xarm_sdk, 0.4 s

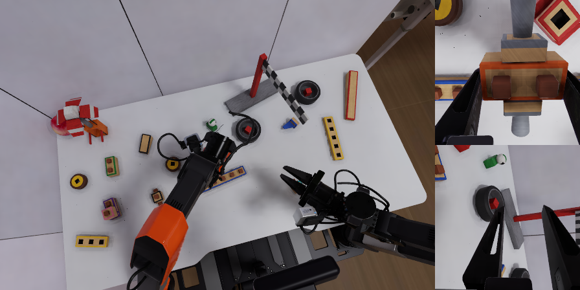R 232 -117 180, 76 60 -25, 44 -19 88, 32. L 325 96 81, 27 4 -96, 15 -99 0, 63. Camera 177 86 823, 27 -7 -96, -26 -97 0
right.set_servo_cartesian([232.3, -116.9, 179.7, 105.8, -23.8, 121.5])
right.set_gripper_position(294)
left.set_servo_cartesian([325.5, 95.9, 81.0, 179.8, -15.9, 8.6])
left.set_gripper_position(578)

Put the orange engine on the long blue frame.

right.set_servo_cartesian([232.5, -116.9, 179.9, 105.8, -23.8, 121.5])
right.set_gripper_position(302)
left.set_servo_cartesian([279.9, 87.6, 80.6, 180.1, -14.7, 8.1])
left.set_gripper_position(209)
